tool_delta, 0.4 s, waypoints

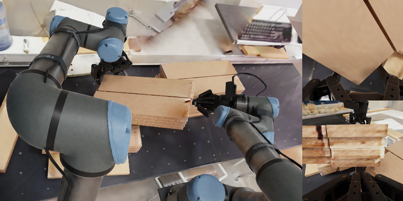R 420 759 583, -86 47 20, 22 0 97, 1. L 88 850 679, 8 99 -12, -84 0 -55, 74. Camera 1007, 26 78 57, 95 -32 0

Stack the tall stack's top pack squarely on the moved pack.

R500487514500500500499 L495515499500500501499
